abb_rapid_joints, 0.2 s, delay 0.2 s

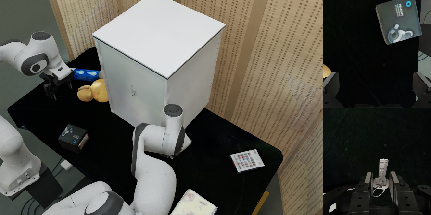R joints 73 -45 -79 -142 -50 119 83, 440 -301 184, 0 4 -100, -99 15 0, 20. L joints 0 -41 -1 -155 -1 112 44, 320 247 300, -2 0 -100, -100 -2 2, 85. Camera -79 -693 1353, 47 39 -79, 64 -77 0
T_ROB_R: MoveAbsJ [73.0,-45.5,-79.2,-142.1,-50.3,119.4,82.6], vmax, fine, tool0;
T_ROB_R: g_MoveTo 19.9;
T_ROB_L: MoveAbsJ [0.2,-41.5,-1.1,-154.5,-0.6,111.7,43.9], vmax, fine, tool0;
T_ROB_L: g_MoveTo 85.0;

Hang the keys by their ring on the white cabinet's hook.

T_ROB_R: MoveAbsJ [67.6,-46.2,-72.6,-142.3,-45.3,119.9,88.5], vmax, fine, tool0;
T_ROB_R: g_MoveTo 0.1;
